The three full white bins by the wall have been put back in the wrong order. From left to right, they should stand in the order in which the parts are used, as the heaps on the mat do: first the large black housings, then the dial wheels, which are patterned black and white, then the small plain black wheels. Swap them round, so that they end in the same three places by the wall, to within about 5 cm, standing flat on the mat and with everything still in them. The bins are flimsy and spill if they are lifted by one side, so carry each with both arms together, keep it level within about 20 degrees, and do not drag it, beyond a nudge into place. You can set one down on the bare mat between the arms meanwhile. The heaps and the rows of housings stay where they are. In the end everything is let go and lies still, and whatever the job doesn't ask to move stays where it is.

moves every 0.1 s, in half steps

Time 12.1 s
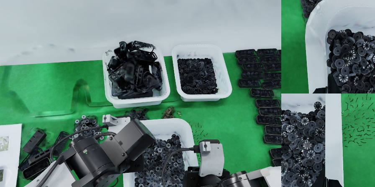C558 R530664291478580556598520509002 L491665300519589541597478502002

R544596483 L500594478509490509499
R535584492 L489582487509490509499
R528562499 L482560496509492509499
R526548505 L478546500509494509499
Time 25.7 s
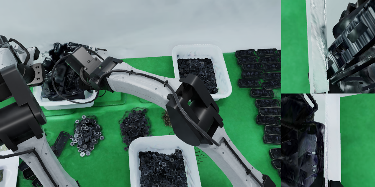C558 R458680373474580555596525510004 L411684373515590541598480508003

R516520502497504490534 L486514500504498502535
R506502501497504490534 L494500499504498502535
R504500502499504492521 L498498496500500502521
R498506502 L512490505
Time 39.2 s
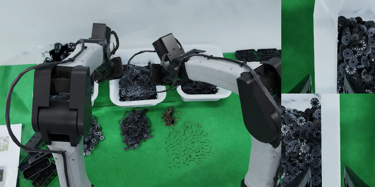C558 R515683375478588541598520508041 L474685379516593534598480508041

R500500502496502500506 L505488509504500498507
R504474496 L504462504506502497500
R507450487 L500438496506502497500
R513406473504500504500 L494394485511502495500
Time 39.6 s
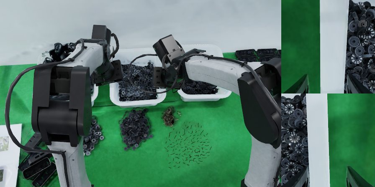C558 R518685372482591537598517506045 L474686375515595528598481509046

R516364467509500509500 L489350487519502494500
R514348467513500511500 L485328494525502495500
R509358469513500511500 L488330503527502495500
R502388478511500509500 L493362507525504495500
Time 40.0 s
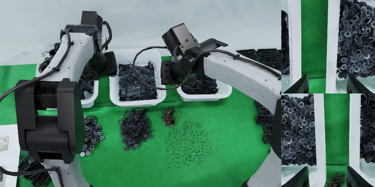C558 R523665363482591537598517506045 L470667368514595528598482511046

R497410488509500509500 L497392510523504494500
R494438499507500509500 L500424514521504494500
R491454505507498509500 L504440519519504494500
R489464507507498507500 L506448521517504494500
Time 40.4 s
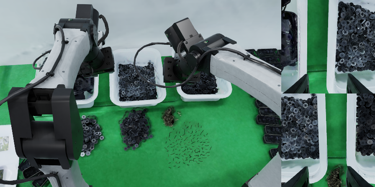C558 R524660362482591538598518506045 L469661366514595529598482511046

R489464507507498507500 L506448521517504494500
R489464507507498507500 L506450523519504494500
R489464507507498509500 L506452523519504494500
R489464509507498509500 L508452523519506494500
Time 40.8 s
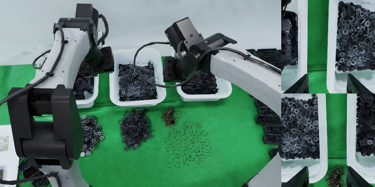C558 R523660362481591538598518506045 L469661366514595529598482511046

R491468507507498507500 L508452523519506494500
R491474505505498507500 L508452523519504494500
R491476505505498507500 L508452523519504494500
R491474505505498507500 L508452523519504494500
R491476505505498507500 L508452523519504494500
R491476505505498507500 L508452523519504494500
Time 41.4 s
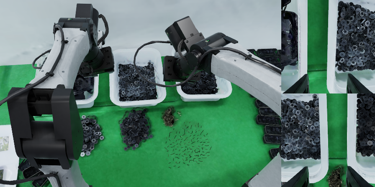C558 R523659362481590539598518506045 L469661366514595529598482510046

R491476505505498507500 L508452523519504494500
R491476505505498507500 L506456521517504494500
R491476505503498506500 L506466515511504495500
R491478505503498506500 L505484507504502496500
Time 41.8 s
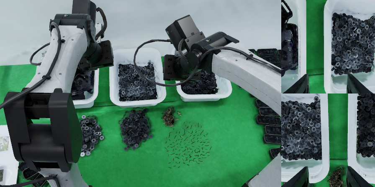C558 R523657362480589540598519506045 L469655369516592536598480508046

R494486503 L506496503
R496492500 L504500500
R496494500
R496494500
R496494500
R496494500
R496494500
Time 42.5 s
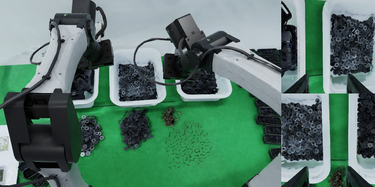C558 R523657363480589541598519507045 L470655369517592536598479508046

R498494500
R498494500
hold
hold
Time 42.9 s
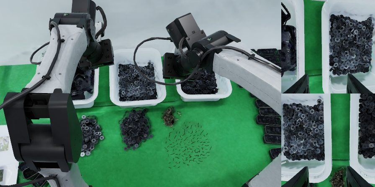C558 R522656363479589541598520507045 L470655369517592536597479507046

hold
hold
hold
hold
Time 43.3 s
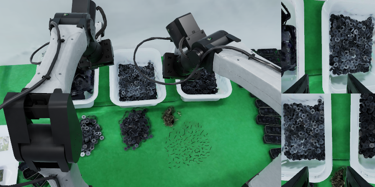C558 R522656362478589541598521507045 L470655369517592536597479507046

hold
hold
hold
hold
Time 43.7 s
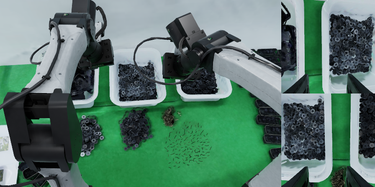C558 R522656362478589541598521507045 L470655369517592536597479507046

hold
hold
hold
hold
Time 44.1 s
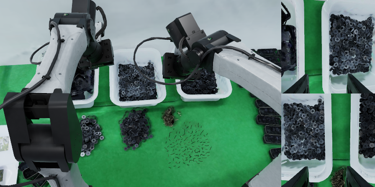C558 R522656362478589541598521507045 L470655369517592536597479507046

done
